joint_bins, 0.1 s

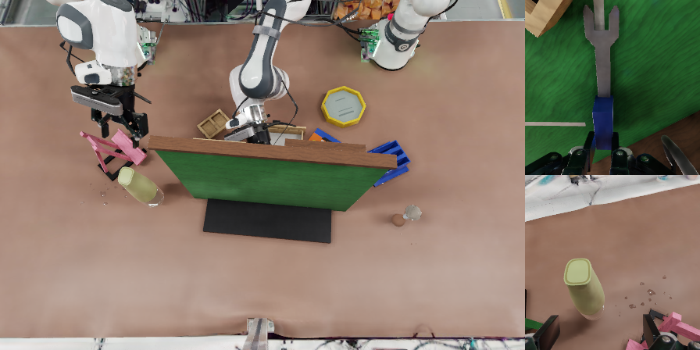R joints 9 -18 14 -147 -49 149 81, 495 -372 271, 55 -23 -81, -33 -94 5, 85. L joints -102 64 56 -100 41 148 -75, 557 37 123, 91 25 -34, -7 -70 -71, 17. Camera 870 30 1042, -34 -1 -94, 0 100 -2

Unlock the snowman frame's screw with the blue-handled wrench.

128 128 128 128 128 128 128 254 128 128 128 128 128 128 128 1
